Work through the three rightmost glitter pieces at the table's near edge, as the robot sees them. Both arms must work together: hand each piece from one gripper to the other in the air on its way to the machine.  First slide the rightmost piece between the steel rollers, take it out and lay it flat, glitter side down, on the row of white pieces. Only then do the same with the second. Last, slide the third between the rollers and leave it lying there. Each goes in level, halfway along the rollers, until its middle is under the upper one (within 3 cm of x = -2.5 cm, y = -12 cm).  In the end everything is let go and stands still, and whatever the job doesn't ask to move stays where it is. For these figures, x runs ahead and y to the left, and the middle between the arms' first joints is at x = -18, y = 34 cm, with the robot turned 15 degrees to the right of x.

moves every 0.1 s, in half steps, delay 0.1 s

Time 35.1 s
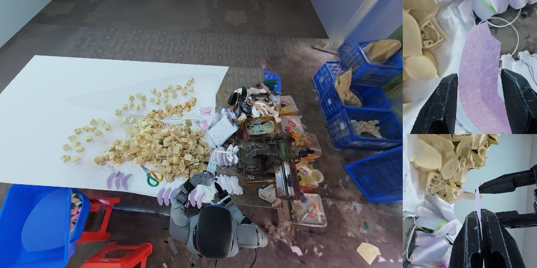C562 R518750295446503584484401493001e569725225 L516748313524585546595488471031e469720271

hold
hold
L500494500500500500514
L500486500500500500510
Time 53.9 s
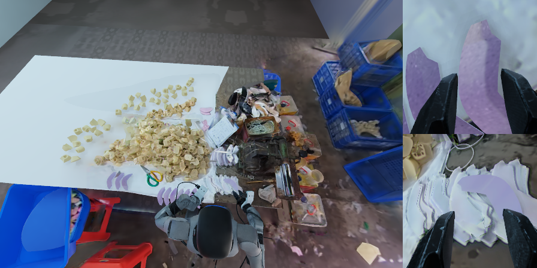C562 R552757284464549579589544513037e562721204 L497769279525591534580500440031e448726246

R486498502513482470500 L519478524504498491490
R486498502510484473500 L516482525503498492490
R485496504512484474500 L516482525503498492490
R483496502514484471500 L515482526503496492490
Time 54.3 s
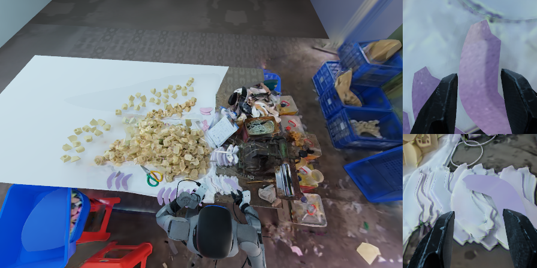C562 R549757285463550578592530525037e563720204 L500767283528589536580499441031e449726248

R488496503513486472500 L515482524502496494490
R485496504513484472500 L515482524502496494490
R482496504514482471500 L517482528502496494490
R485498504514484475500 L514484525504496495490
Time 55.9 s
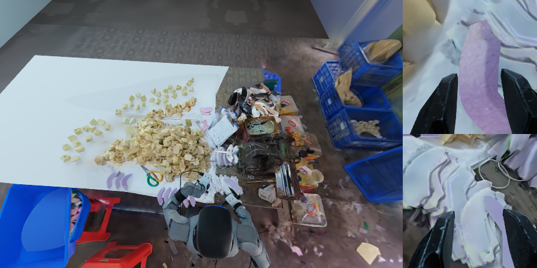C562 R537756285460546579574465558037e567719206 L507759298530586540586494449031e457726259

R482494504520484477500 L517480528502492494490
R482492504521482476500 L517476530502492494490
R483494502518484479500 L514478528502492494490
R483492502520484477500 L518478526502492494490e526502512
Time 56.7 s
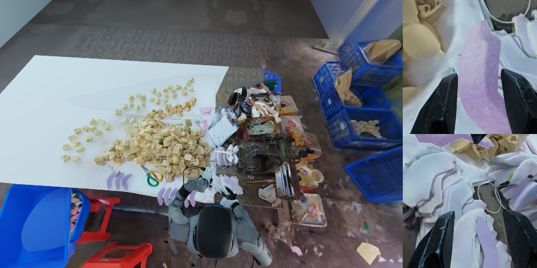C562 R532754286456540580549437559037e570719209 L511755305529586543590491457031e464725264

R485490504520484480500 L519476524501492496490
R489494502515488486500 L516480519501492496490
R490494500515490486500 L512480517501492496490
R492492501515490486500 L514480518502492494490
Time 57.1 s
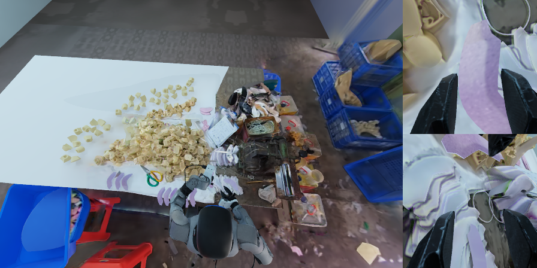C562 R530753286454538580539428557037e570719210 L512753308527586543591491460031e466725266

R490490503516490485500 L517478518502494494490
R490490503515490486500 L516478519502494494490e525498506
R490492503514492488500 L515478516501494496490e525500506
R492492501513492490500 L511480516502494497490
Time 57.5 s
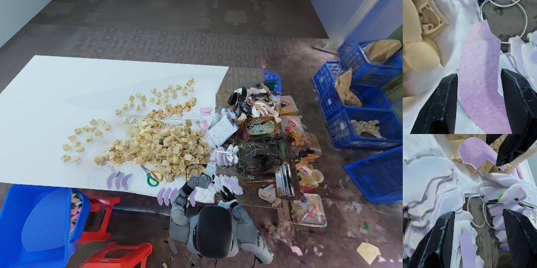C562 R529752287452535581530420553037e571719211 L514752309527586543593489464031e469724267

R493492502512492491500 L507480518504494498490
R493492502512492491500 L512480514502496497490
R493492502512494491500 L515480514502496497490
R493494502512494491500 L513482512502496497490
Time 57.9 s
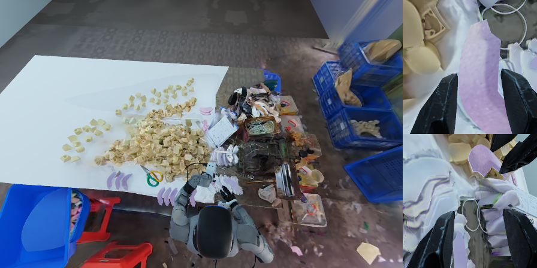C562 R528751287451533581524416549037e572719211 L514751311525586544594490467031e471724267

R494494501510494493500 L512482511504496495490
R494494501510494493500 L513480512504496495490
R494492501510494493500 L513478512504496495490
R494494501509496494500 L513480510
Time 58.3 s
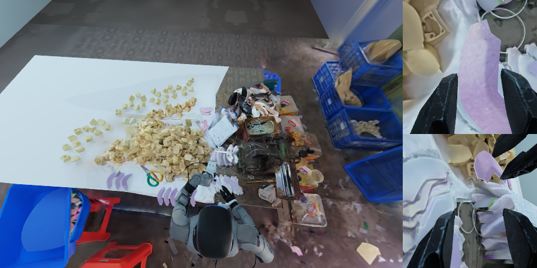C562 R528751287450531581519413546037e572719212 L515750312524586545595490470031e472724268

R493492502513494492500 L511484508
R493490502514492491500 L510486507
R493488502517490488500 L510486507e514500501
R493488502517490488500 L510486507e516500499
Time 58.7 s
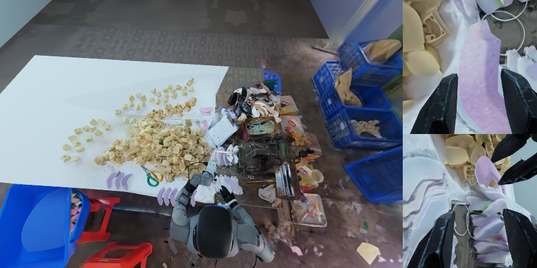C562 R527750287449529581514410541037e573719212 L515749312524586545595489471031e473723268

R493490502516492489500 L505488506
R494494501510494493500 L501492506
R497496500506496495500 L503494502
R497496500 L503494502
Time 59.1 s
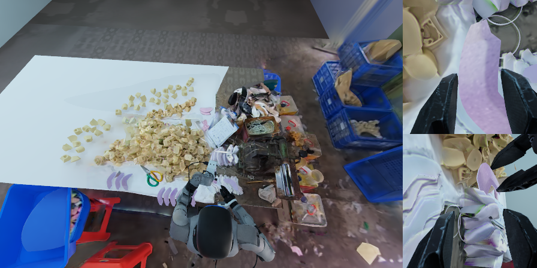C562 R527749287447527581508407536037e573719213 L516748313524585546595489471031e474724268

R497496500 L503496500
R496496502
R496496502
R497496500
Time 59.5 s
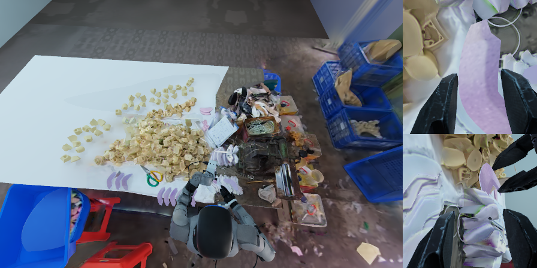C562 R527749287447527581507407535037e573718213 L516748313524585546595489471031e474724268

hold
hold
hold
R489502504512498494487
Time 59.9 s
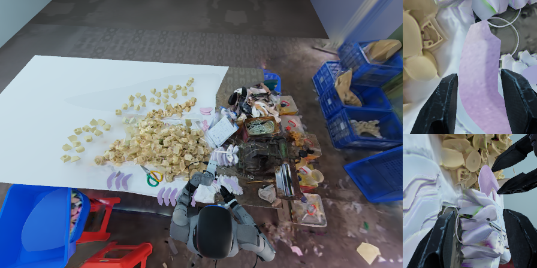C562 R527748287447526581506406534037e573719213 L516748313525585546595488470031e474724268

R480502510524496488487
R478508516530494483493
R480510517533494480500
R480510517530494480500
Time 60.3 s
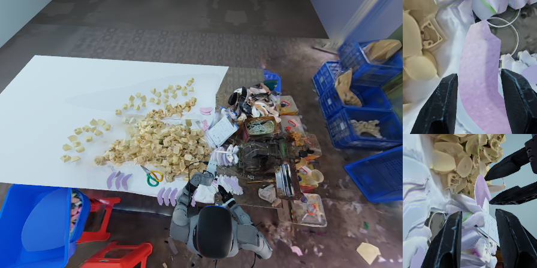C562 R523748290446517582500402520025e571721215 L516748313525585546595488470031e474724268

R482508517527496480500
R488506513522498484500
R490504513518498489500
R490504513516498489500
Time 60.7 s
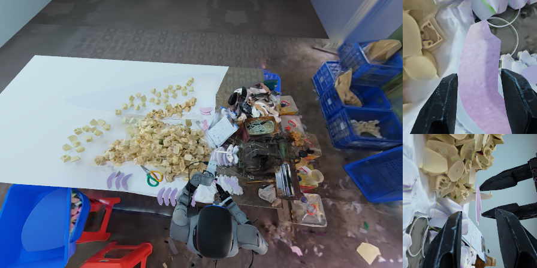C562 R520749292445509583490401504025e568724219 L516748313525585546595488470031e474724268

R490504513514500491500
R490504513514500491500
R493502512513500492500
R497502508508500493475
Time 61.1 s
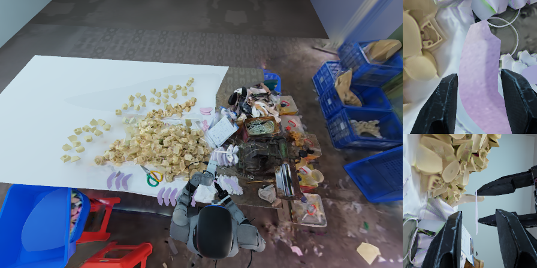C562 R518749294444504583485401495025e566726221 L516748313525585546595488470031e474724268

R499502504502500497475
R500500503501500498489
hold
hold
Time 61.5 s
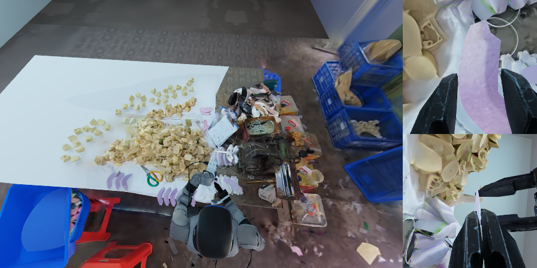C562 R518749295444504583484402493001e566726222 L516748313525585546595488471031e474724268

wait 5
L500494500500500500514
L500488500500500500510
L496478505506500495514
L492470511516500489508
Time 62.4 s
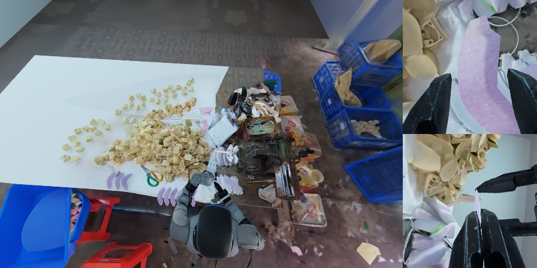C562 R518749295444503583483402492001e566726222 L516747313524585546595489471041e475724268

L486466515522500487505
L485478514518498493500
L490488510510498497500
L494496505
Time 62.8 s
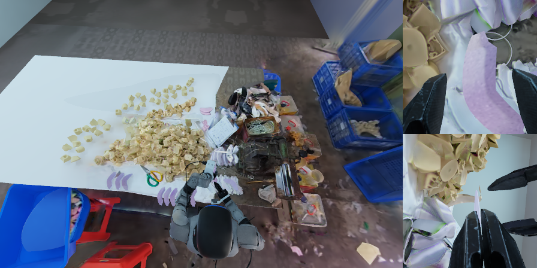C562 R518749295444503583483402493001e566726222 L515742314530579554594485469048e472725267

L493500502
L492502504
L492502504
L495500504
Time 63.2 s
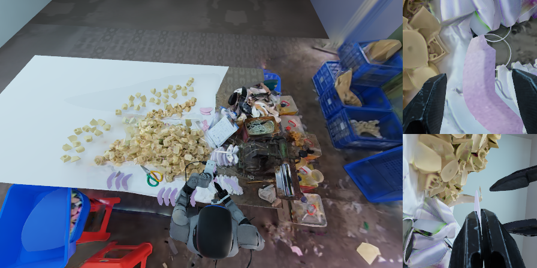C562 R517749295444503583483402493001e566726222 L515742314531578554594485469048e472725267

hold
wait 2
R521498498499516502500
R541494498496530505500
R560482500498542509500
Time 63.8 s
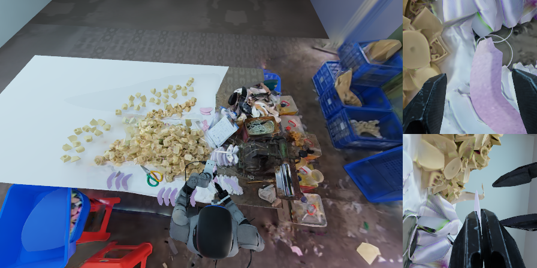C562 R520750294448505585483401496001e565726220 L515742315530578555594485469048e472725267

R564472501501544508500
R574466498501544508500
R577460498501544508500
R553468500501528506500
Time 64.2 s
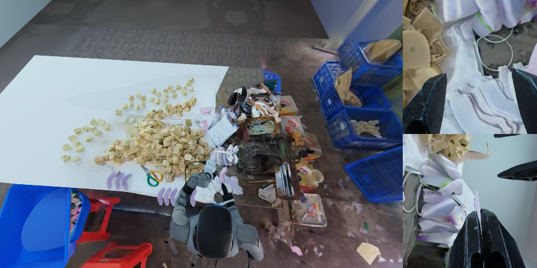C562 R531747293472505596487401501001e563724212 L515742315530578555594485469048e472725267

R551466498502526504500
R558462496501528506500
R551468496501526506500
R555462496504528505500
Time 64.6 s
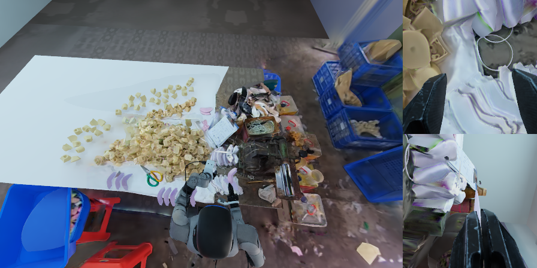C562 R541741293489504599490401503001e562722207 L514742315530578555594485469048e472725267

R568456493502532507500
R580448490502536507500
R580444493502536507500
R580442493504536505500
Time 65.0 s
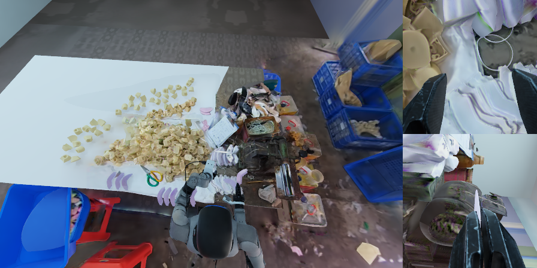C562 R551735292505504600494400504001e561720203 L514742315530578555594485469048e472725267

R580442493504536505500
R580440493505536504499
R582440494505536504499
R582440497506538502499
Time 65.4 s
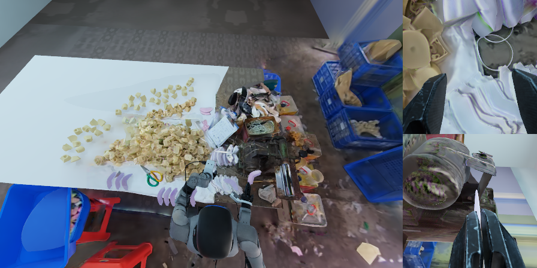C562 R565726291526503597498400504001e560720201 L514742315530578555594485469048e472725267

R581438499507540500499
R572462494505538494499
R564484485502534487499
R556502482499530484499
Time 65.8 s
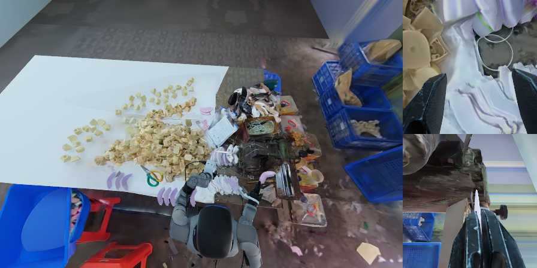C562 R579717291548500588499400501001e559723206 L514742315530578555594485469048e472725267

R552508484500530483499
R550504487502528484499
R547504488502526487499
R546498492502524491499
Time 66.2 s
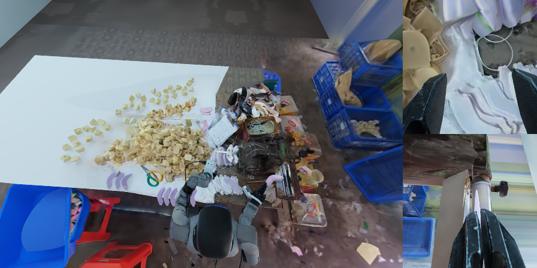C562 R588719289562496578492400502001e557725209 L515742314530578555594485469048e472725267

R547496498502524494499
R546492505504522495500
R544492505502520497500
R536490505501518496500
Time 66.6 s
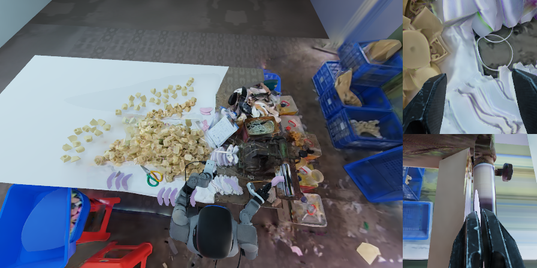C562 R596719290571494570491400501001e557727213 L515742314530578555594485469048e472725267

R523492500501512496500
R520492497501508498500e517498510
R518490496e521494506
R517490500502504501500
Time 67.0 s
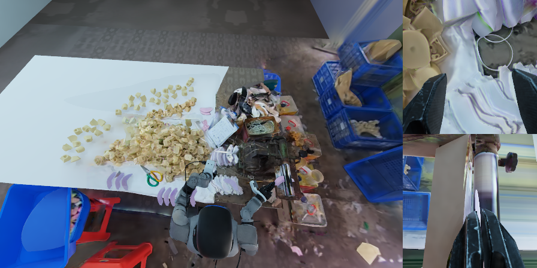C562 R600718290575495566491400502001e559728217 L515742314530578555594485469048e472725267

R516490502503504502500
R517488500
R514494498
R507498498
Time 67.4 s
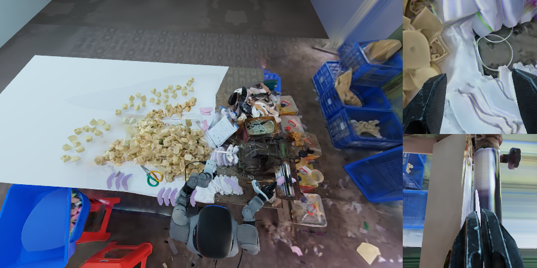C562 R602718290576496565493400502001e561727218 L515742314530578555594485469048e472725267

hold
hold
hold
hold
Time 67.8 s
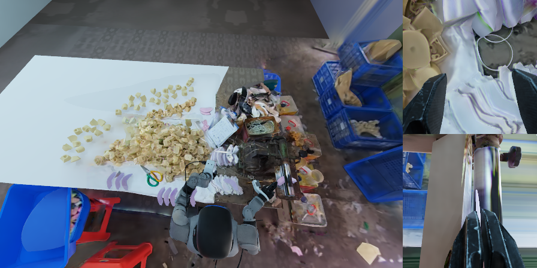C562 R603718290576495564493400501001e561727218 L515742315530578555594485469048e472725267

hold
hold
hold
hold
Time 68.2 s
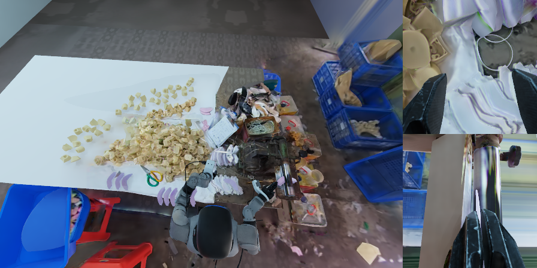C562 R603718290577495564493400501001e561727218 L515742315530578555594485469048e472725267

hold
R488500499500496500499 L498502499500502500493
R476502495500492497499 L495504496500502500493
R466504495500488497499 L495504494
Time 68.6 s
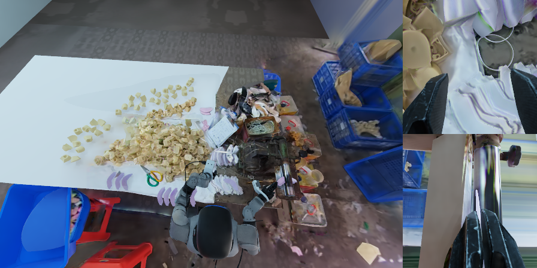C562 R602718290576495564492400502001e561727217 L514742315530578555594486469044e472725267

R461504498500486497499 L496504492500502500500
R461504498501486498499 L495504494
R461504498501488498499 L492506494
R473502500500492500499 L496504495
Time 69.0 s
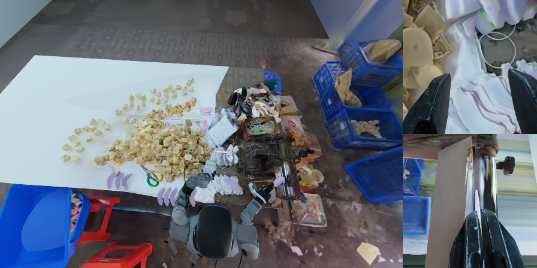C562 R597719288572494569489401502001e559726213 L513742314530578555594486468042e471725266

R473498502499488502499 L498504493500502500500
R469496504499484504499 L496504492500504500500
R461496506499480504499 L494506491
R460494507501480506500 L494506491500504500500
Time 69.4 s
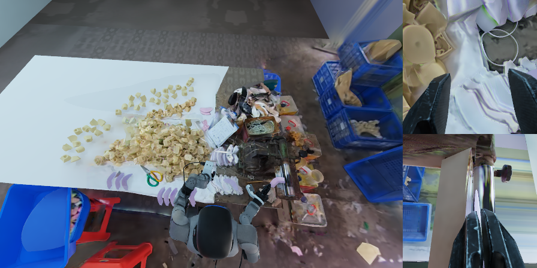C562 R593719288568495574489401503001e559725210 L512743313530578554594487467042e470725266

R458494509501480506500 L493506492e482498497
R460490510501480508500 L492506491499504502500e481498498
R461492508500480513500 L496506489
R463494510499480514500 L498506489
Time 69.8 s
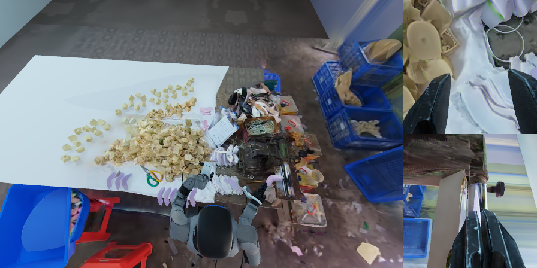C562 R586717289559496581491400501001e559724207 L511744312530579554593488465042e467725265

R462494511499480514500 L493508490500502500500
R470496507499484512500 L494506491
R472504501505484524500 L490506490502504501500
R472510494509484534500 L485510486500504503500
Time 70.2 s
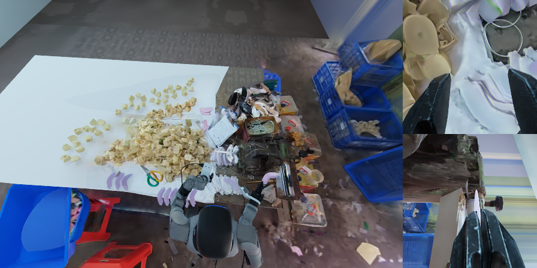C562 R581716290551498586498400500001e560723206 L510745311531579553592488464042e466726264

R470512493514484545500 L481512486500506503500
R468510493515484546500 L484512485500506503500e473498490
R466512495514484548500 L482512484500506503500
R469512494514484548500 L483512482
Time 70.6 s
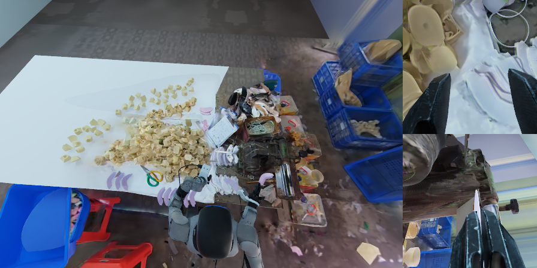C562 R577717289543503590521402493001e559720202 L507746309531579552591490461042e462726263

R469514494513486550500 L487512480499504502500
R466514495510486550500 L485512484500504503500
R466516495510486550500 L484512485500504503500
R466516495510486550500 L481512486500504503500
